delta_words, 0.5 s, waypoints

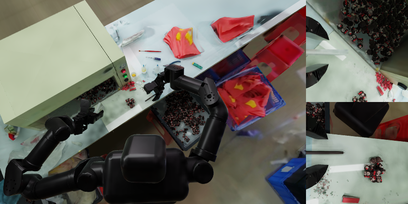R -8 1101 385, -34 91 -25, -59 0 81, 55. L -357 1052 267, 14 84 53, 97 0 -26, 51. Camera 1125, 0 95 30, 100 0 0

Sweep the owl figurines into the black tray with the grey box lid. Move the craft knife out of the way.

R left 1 down 7 ccw 1 close 44 L right 2 down 10 away 6 cw 1 close 49
